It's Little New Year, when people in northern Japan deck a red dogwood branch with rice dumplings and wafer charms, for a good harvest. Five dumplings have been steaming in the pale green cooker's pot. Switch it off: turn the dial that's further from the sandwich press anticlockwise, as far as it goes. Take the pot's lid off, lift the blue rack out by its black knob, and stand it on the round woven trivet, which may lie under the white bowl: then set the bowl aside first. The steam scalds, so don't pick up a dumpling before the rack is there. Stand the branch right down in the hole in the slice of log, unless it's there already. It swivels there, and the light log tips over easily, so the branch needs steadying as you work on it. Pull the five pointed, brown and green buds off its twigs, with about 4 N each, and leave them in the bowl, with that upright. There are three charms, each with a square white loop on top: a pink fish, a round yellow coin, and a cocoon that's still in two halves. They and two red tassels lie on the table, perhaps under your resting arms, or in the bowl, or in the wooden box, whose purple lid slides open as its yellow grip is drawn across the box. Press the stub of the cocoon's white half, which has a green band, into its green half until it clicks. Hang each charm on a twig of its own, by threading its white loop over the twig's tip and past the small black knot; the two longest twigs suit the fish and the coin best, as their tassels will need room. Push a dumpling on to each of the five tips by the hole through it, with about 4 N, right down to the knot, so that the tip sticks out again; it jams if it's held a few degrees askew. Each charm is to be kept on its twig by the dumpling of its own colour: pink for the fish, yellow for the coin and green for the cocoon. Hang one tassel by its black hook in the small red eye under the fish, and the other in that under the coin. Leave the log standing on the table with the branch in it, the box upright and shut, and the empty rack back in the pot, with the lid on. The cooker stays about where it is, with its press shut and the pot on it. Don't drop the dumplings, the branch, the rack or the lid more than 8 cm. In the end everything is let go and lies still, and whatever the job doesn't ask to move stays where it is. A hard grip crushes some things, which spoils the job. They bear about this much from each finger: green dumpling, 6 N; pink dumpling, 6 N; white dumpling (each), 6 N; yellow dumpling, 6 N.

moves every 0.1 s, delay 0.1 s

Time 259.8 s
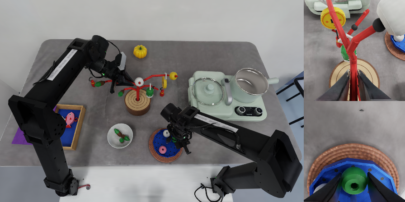C562 R534683297501600499538499407033 L485643346574568496495499400008

L500513500499501504494
L499513500499501504494
L500513500499501504494
L500513500499501504494
R500483500 L500513500499501504494
R500468500 L500513500499501504494
R497460505502493502500 L500513500499501504494
R496462509504487503500 L500512500499501504494
R492465518512472505500 L500512500499501504494
R490468525518461507500 L499513500499500504494
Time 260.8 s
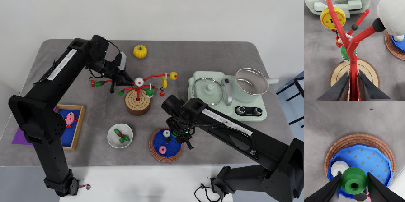C562 R532668301497600505548506412033 L485643346574568496495499400008

R489471528524456505500 L499513500499500504494
R487472528527455504500 L500513500499501504494
R487473527530456500500 L500513500499501504494
R486474527532457498500 L500513500499501504494
R486473528534459495500 L500513500499501504494
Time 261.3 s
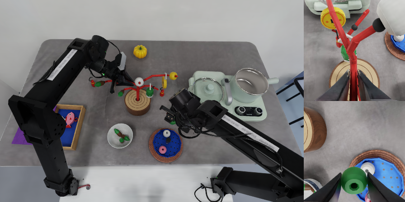C562 R527656312478592532588533467033 L485643346574567496495499400008

R485471528536460493500 L500513500499501504494
R485468530539463490500 L500513500499501504494
R484465531541465488500 L499513500499500504494
R483467531538471487500 L500512500499501504494
R483470530535475487500 L500513500499501504494
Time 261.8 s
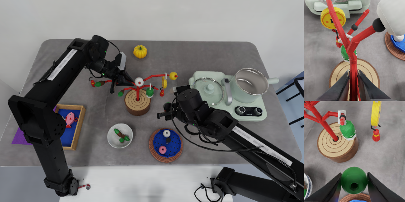C562 R521644324462571560591518537033 L485643346574567496495499400008

R483482530523485492500 L500513500499501504494
R483493530511493497500 L500513500499501504494
R488496519504498501500 L500513500499500504494
R493493509503499503500 L500513500499500504494
R495491504503499503500 L500513500499501504494
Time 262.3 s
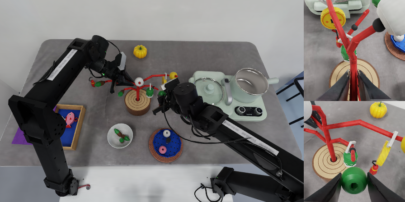C562 R516641334459561568585498553033 L485643346574567496495499400008

R496492503503499503500 L500513500499501504494
R496493503503499503500 L500513500499501504494
R496493503502498502500 L500513500499501504494
R496494502502498502500 L500513500499501504494
R496494502502499502500 L500513500499501504494
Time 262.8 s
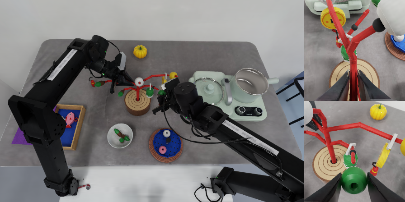C562 R515640335458560568585498553033 L485643346574567496495499400008

R496495502502499502500 L500513500499501504494
R496495502502499502500 L500513500499501504494
R496495502502499502500 L500513500499501504494
R496495502502499502500 L500512500499501504494
R496495502502499502500 L500513500499501504494
R496495502502499502500 L499513500499501504494
R497496502 L500513500499501504494
R498498501 L500513500499501504494
L499513500499501504494
